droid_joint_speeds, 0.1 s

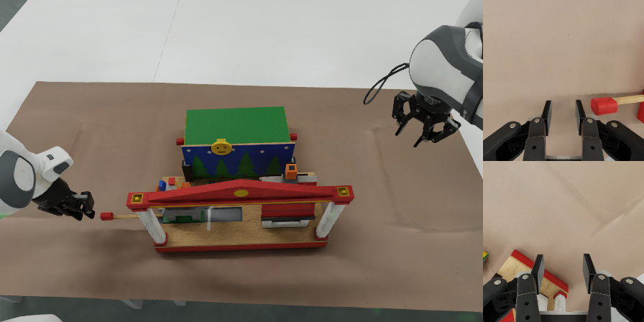R joints -18 -17 17 -122 6 106 44, 477 -386 264, 0 0 -100, -72 -70 0, 45. L joints 12 -29 -9 -163 -22 131 20, 337 420 69, 1 -21 -98, 7 -97 21, 33. Camera -2 -10 827, 57 2 -82, 4 -100 0

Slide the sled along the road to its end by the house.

[0.00, 0.00, 0.00, 0.00, 0.00, 0.00, 0.00, 0.49, -0.12, -0.04, -0.09, -0.03, -0.06, 0.03, -0.13, 1.00]
